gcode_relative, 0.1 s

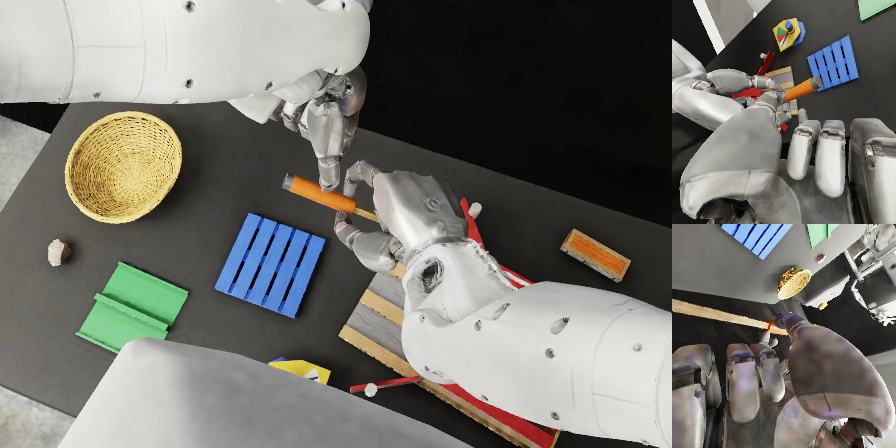R 441 65 243, 12 63 -77, -99 2 -14, 15, tips -41 -85 191, -40 -108 191, -21 -78 98, -2 -81 93, 17 -87 81. L 456 93 281, -57 -2 -82, 79 25 -55, 35, tips -46 77 196, -44 120 195, -19 78 100, 0 81 94, 19 84 83. Camera 197 -11 842, 34 12 -93, 34 -94 0

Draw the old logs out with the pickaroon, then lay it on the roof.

T1 G91 G1 X0.0 Y0.0 Z0.0 A0.0 B0.0 C0.0 S0.0
T2 G91 G1 X-2.2 Y1.1 Z-3.8 A0.0 B0.3 C0.1 S37.9
